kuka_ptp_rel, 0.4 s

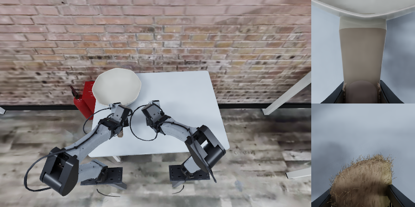R joints 39 85 43 -14 20 27, 310 -56 69, 63 6 -78, 9 -100 0, 49. L joints -30 72 40 -28 -23 -34, 286 144 89, 59 12 -80, 19 -98 -1, 31. Camera -127 -39 950, 51 -3 -86, -4 -100 1

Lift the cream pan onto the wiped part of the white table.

R: PTP_REL {A1 0.88, A2 5.94, A3 0.51, A4 3.90, A5 1.59, A6 3.48}
R: GRIP(34.9)
L: PTP_REL {A1 -0.05, A2 -1.88, A3 1.46, A4 1.07, A5 -2.59, A6 -0.24}
L: GRIP(15.0)
